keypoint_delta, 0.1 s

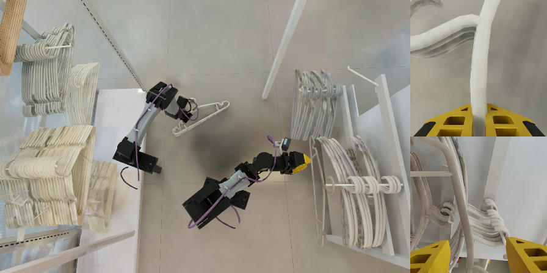R 317 913 145, 100 -2 3, -2 -98 21, 41. L -204 1451 553, 26 93 27, 70 2 -71, 4. Camera 1543, -6 96 27, 100 6 0

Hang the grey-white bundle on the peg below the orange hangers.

R484504508498511485503503489 L507447512487495527493491520
